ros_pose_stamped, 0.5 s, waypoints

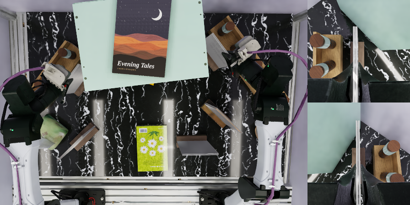R 606 -238 214, 68 54 -50, 62 -79 -1, 7. L 515 286 197, 59 -47 -66, -61 -79 2, 6. Camera 516 4 1006, -10 -1 -100, 1 -100 1
right_pose: {position: {x: 0.6061, y: -0.2376, z: 0.2138}, orientation: {x: -0.818, y: -0.281, z: -0.473, w: 0.169}}
right_gripper: {position: 0.0066}
left_pose: {position: {x: 0.5149, y: 0.2859, z: 0.1970}, orientation: {x: 0.864, y: -0.290, z: 0.387, w: 0.139}}
left_gripper: {position: 0.0064}

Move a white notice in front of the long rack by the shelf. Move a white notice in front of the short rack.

right_pose: {position: {x: 0.6061, y: -0.2375, z: 0.2048}, orientation: {x: -0.821, y: -0.283, z: -0.464, w: 0.174}}
right_gripper: {position: 0.0000}
left_pose: {position: {x: 0.5139, y: 0.2858, z: 0.1969}, orientation: {x: 0.865, y: -0.290, z: 0.385, w: 0.140}}
left_gripper: {position: 0.0000}
